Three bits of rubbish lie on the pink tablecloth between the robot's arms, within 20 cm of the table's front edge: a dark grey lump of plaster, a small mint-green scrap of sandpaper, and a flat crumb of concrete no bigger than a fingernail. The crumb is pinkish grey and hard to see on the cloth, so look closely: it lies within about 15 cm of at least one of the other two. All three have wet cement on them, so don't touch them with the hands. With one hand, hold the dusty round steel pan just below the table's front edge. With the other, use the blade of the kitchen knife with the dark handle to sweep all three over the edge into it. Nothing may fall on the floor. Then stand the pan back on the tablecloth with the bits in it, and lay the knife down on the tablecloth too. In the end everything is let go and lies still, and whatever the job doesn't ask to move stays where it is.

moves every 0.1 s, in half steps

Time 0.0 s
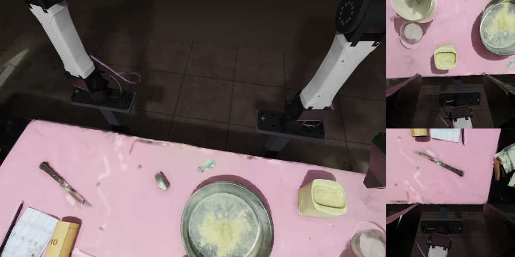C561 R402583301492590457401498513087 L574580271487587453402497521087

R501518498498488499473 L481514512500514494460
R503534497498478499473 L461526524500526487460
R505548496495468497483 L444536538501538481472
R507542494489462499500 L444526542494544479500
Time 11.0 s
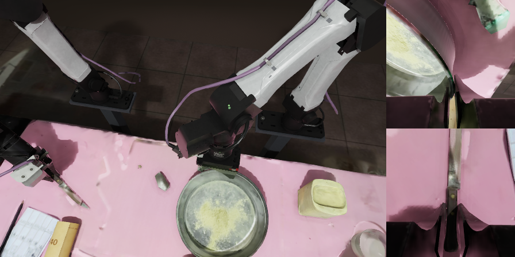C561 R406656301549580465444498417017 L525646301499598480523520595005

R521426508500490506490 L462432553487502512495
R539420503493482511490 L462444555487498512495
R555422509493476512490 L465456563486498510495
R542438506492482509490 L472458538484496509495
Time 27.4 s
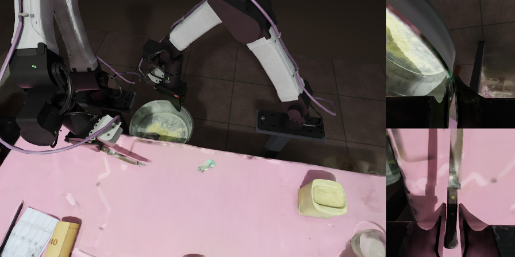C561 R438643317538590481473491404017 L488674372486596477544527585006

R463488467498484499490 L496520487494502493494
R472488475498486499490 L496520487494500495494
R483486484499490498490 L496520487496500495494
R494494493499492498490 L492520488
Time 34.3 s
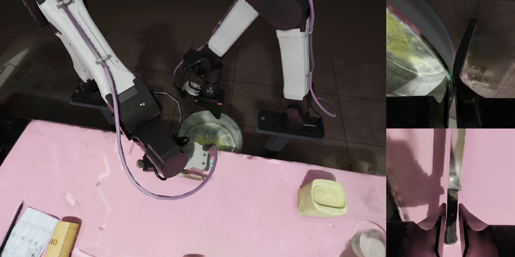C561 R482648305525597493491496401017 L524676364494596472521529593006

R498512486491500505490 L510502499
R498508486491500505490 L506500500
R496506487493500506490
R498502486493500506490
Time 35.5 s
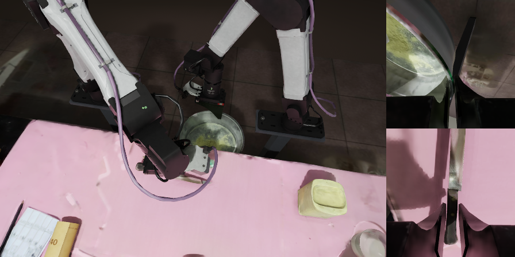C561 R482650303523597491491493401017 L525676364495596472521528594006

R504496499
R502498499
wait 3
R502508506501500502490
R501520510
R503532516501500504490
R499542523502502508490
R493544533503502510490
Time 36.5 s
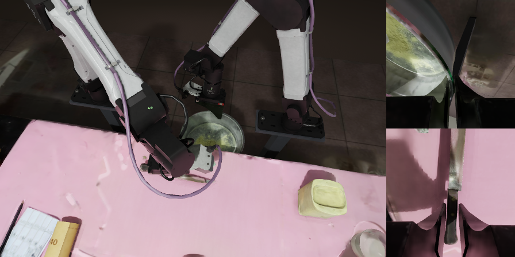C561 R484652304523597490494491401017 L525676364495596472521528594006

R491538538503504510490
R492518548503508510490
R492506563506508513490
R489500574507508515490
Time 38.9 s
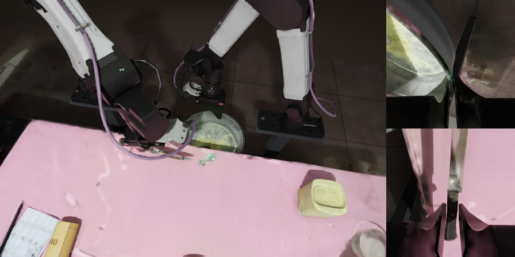C561 R469645319517598488487490401017 L525676364495596472521528594006

R422506505512490498490
R407506497513494496490
R426504503512494498490
R431504508511490497490
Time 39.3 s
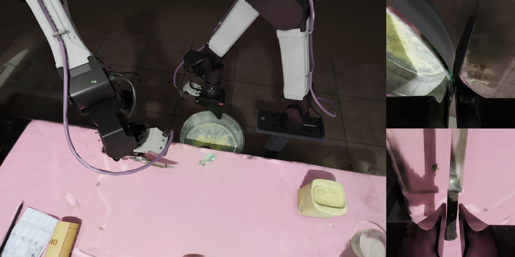C561 R457645313518598489487491401017 L525676364495596472521528594006

R430506509513488496490
R415506502515492495490
R434504511513494496490
R443506513515490495490
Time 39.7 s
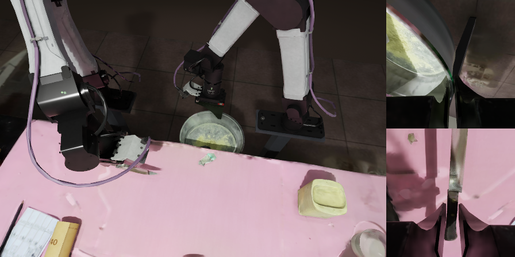C561 R445645308519598489487492401017 L525676364495596472521528594006

R449506511515490493490
R443506507515492493490
R451504504513494494490
R467500510512492492490
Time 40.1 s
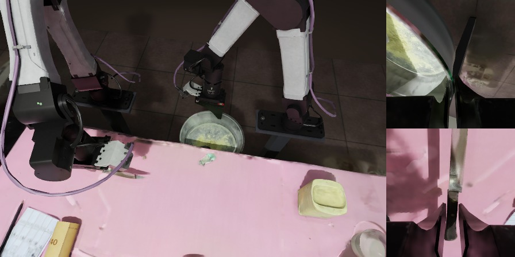C561 R436646305520598491489493401017 L525676364495596472521528594006

R480508516512494492490
R485514521512494492490
R490518524513496494490
R492518521513498494490
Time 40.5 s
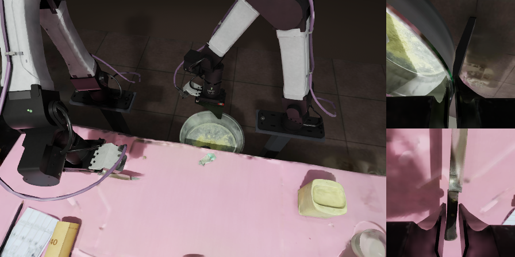C561 R433648304521598493491494401017 L525676364495596472521528594006

R492518521512500492490
R491518519510500493490
R493518517508500493490
R498514515507500494490
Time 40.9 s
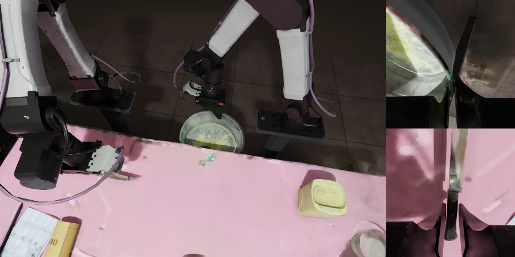C561 R432650304521598495492496400017 L525676364495596472521528594006

R501512516507500494490
R501510518507502494490
R502508520507502494490
R502508520508502493490
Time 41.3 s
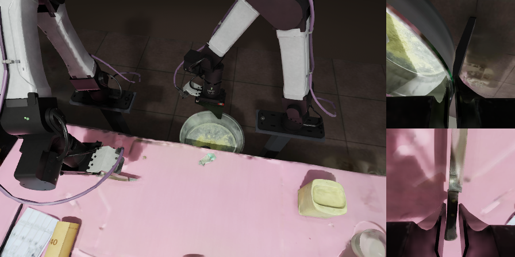C561 R431650304521598494492496400017 L525676364495596472521528594006

R502508520508502493490
R502508520507502494490
R502508520507502496490
R503506516506500498490
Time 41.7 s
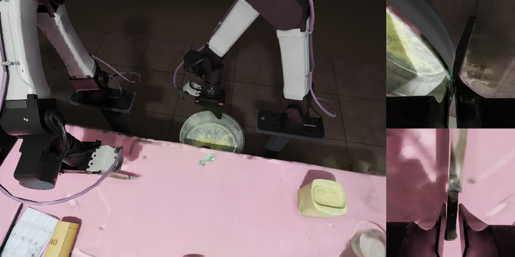C561 R432651305523597496491498400017 L525676364495596472521528594006

R500500508
R500498506
R500498506
R500498506
R500498506
R500500506
R499500504
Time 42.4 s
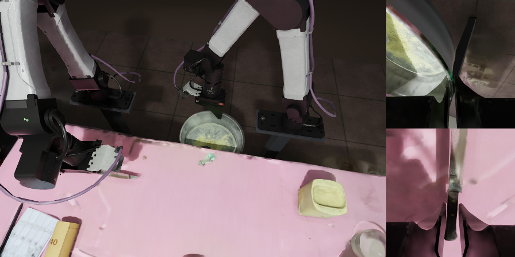C561 R432651306524597497491499400017 L525676364495596472521528594006

hold
hold
hold
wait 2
R529492498512502498490
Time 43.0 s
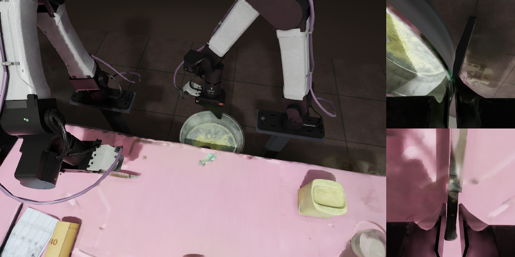C561 R432651306524597498491500400017 L525676364495596472521528594006

R557486495523504499490
R556484492523506499490
R566484491527510498490
R571482500533514498490
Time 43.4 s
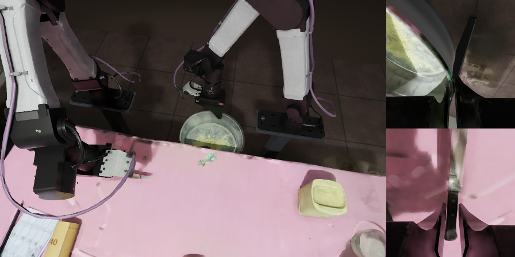C561 R440649304524597509493510401017 L525676364495596472521528594006

R570484498533514498490
R582488502537514499490
R584490508542516500490
R575492507540516501490
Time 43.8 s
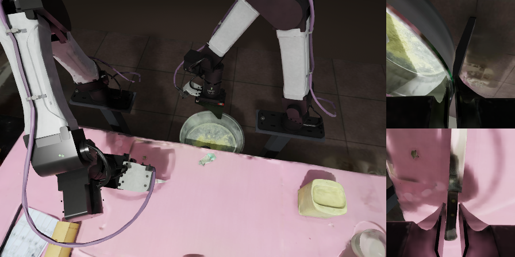C561 R453648302524594523491526404017 L525676364495596472521528594006

R578494510542516500490
R581492513544516499490
R575492513540514501490
R580492518542514502490
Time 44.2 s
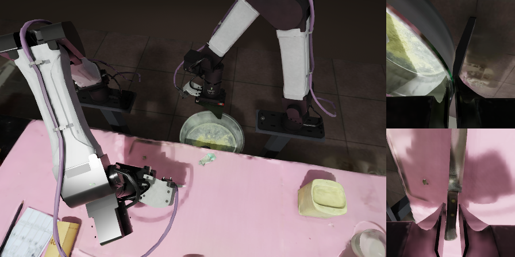C561 R465648300526589536488540409017 L525676364495596472521528594006

R581490520547516503490
R574490517544514501490
R567494530543512504490
R556494542541512504490
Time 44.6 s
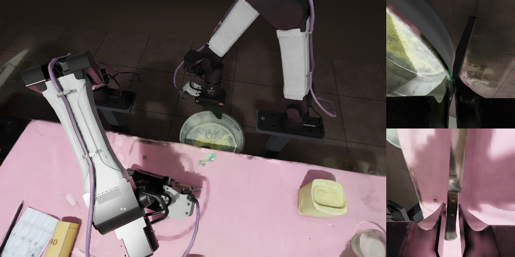C561 R476649299528583549486554417017 L525676364495596472521528594006

R552494543537510506490
R543494537531510505490
R528496538525508505490
R515498537519506507490
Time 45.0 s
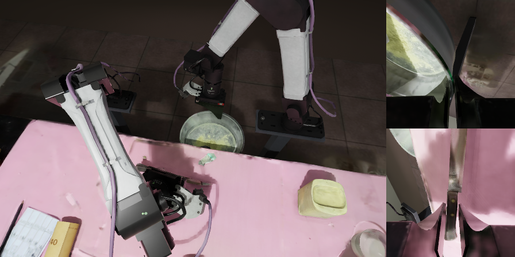C561 R482649302528578555485561422017 L525676364495596472521528594006

R509500537514506506490
R508504539514504506490
R508502535512504505490
R514498525505504503490
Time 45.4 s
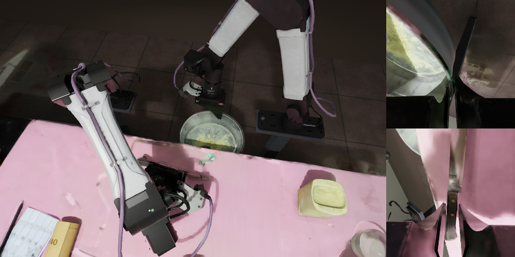C561 R482651307526576560483565426017 L525676364495596472521528594006

R513498523
R515496516
R514492506
R514488498495504497490
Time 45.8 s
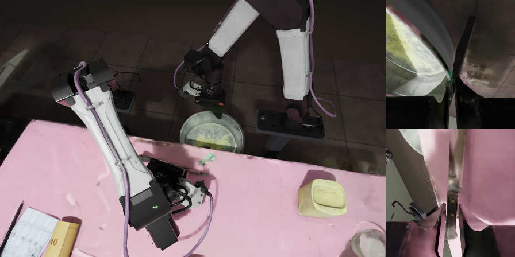C561 R482652310525574562482567428017 L525676364495596472521528594006

R514488498495504497490
R514488498
R512488498
R512488498
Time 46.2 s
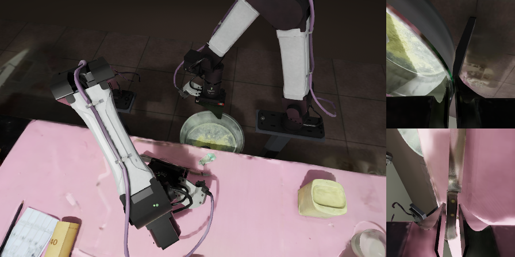C561 R483651310526575561481565427017 L525676364495596472521528594006

R508490498
R504494499
hold
hold
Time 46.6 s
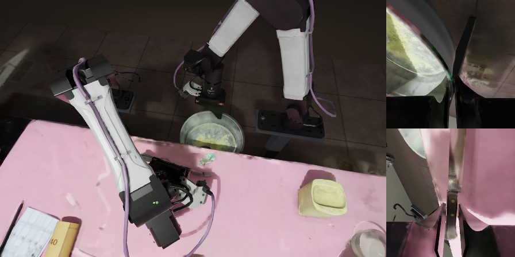C561 R483650310527575560481565427017 L525676364495596472521528594006

hold
R500514500502494506490
R500528500503490511490
R501536502505488515490
R494546508508486519490
R484542522513488521490
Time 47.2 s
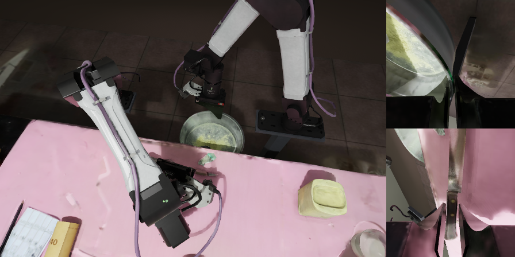C561 R486651309525577559484564425017 L525676364495596472521528594006

R481532529513490521490
R482520537510492520490
R483518547510492520490
R484518557510494520490
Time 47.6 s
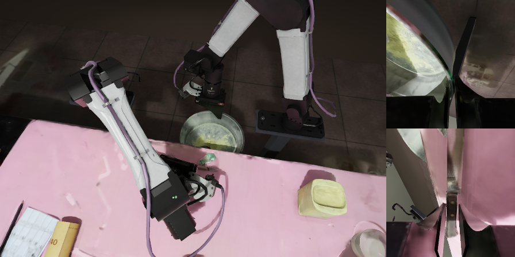C561 R487654315519575564483566427018 L525676364495596472521528594006

R489512555505494515490
R494508550500494513490
R499506546497494509490
R501508546497496509490
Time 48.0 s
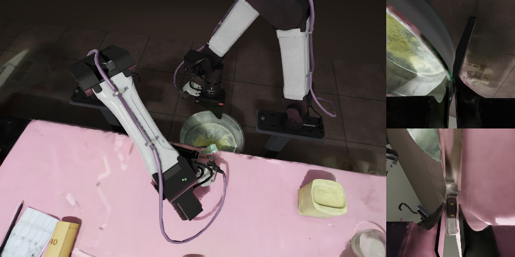C561 R487654324514574566482567428017 L525676364495596472521528594006

R503508545498496507490
R503508545498498507490
R505508544498498507490
R505508538
